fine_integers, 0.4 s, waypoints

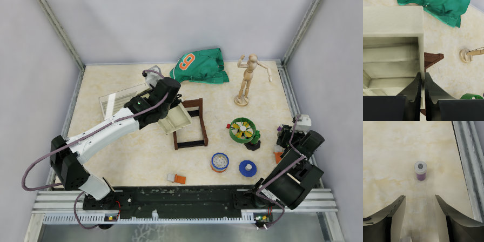R 273 -458 56, 89 -11 -44, -13 -99 -2, 39. L 350 27 254, 86 -11 -49, 15 -87 46, 4. Camera -165 -23 952, 50 2 -87, 0 -100 -3
27288,-45836,5594,26154,-1808,16300,3934,34983,2682,25406,23952,5311,13507,354

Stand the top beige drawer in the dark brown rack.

27276,-45807,5569,26162,-1808,16299,4014,37647,264,29533,17355,11054,12881,0
